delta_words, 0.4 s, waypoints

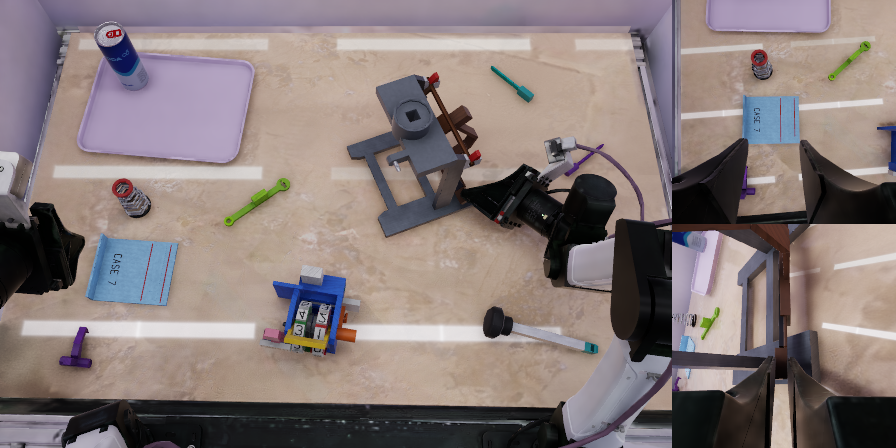R 210 870 402, -64 27 72, 57 80 21, 10. L -341 623 235, 7 58 81, 100 0 -8, 40. Camera 907, -2 93 37, 100 2 0

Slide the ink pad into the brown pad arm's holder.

R left 3 away 5 tipaway 0 close 4 L right 1 tipaway 1 close 1
